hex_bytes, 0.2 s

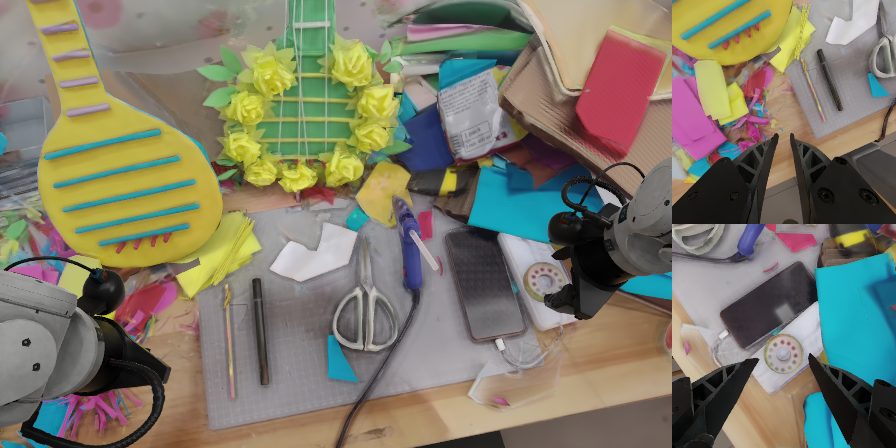R 290 769 255, -19 98 7, 40 1 92, 69. L -233 694 132, 4 99 14, 97 0 -25, 20. Camera 824, 0 92 40, 100 0 0

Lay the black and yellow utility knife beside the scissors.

9588847507FD7FF805268800800800800800800C25
